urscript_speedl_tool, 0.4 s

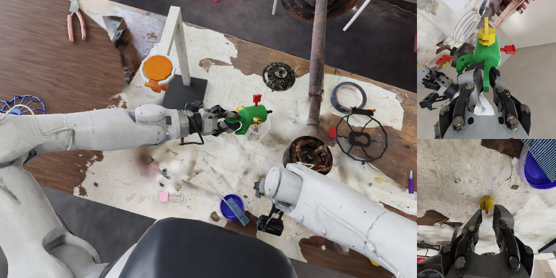R 185 794 49, -1 100 1, -97 -1 25, 20. L 82 650 247, 95 24 18, 5 -71 70, 9. Camera 833, 0 96 27, 100 0 0

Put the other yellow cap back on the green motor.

speedl(in_tool([0.002, 0.001, 0.022, 0.00, 0.00, 0.00]), a=5) # right
rq_move(219) # right
speedl(in_tool([0.000, 0.000, 0.000, 0.00, 0.00, 0.00]), a=5) # left
rq_move(255) # left
